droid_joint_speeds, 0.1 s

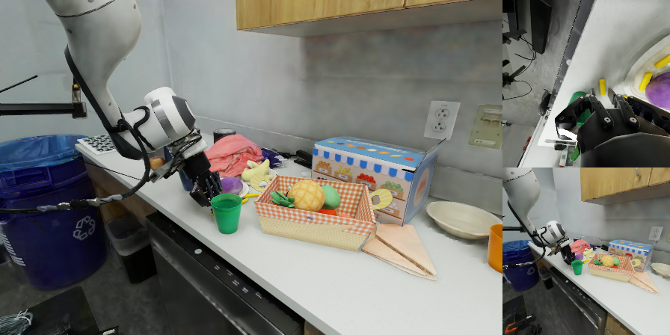R joints 19 23 7 -122 -46 137 121, 538 186 25, 21 -36 -91, 85 52 -1, 36. Camera 175 -345 403, 63 68 -38, 73 -68 -2

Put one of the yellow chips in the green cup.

[0.00, 0.00, 0.00, 0.00, 0.00, 0.00, 0.00, 0.59]
